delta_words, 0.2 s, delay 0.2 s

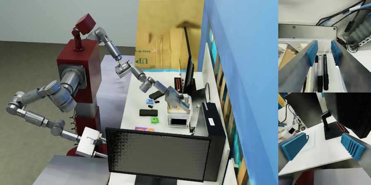R -159 1151 1136, 93 36 -9, -22 32 -92, 74. L 306 1163 1524, 77 62 -16, -12 -9 -99, 29. Camera 1314, 0 56 83, 100 0 0

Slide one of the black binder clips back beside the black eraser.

R right 0 tipaway 0 L left 15 up 1 away 26 tipnear 4 ccw 8 tipleft 5 open 1
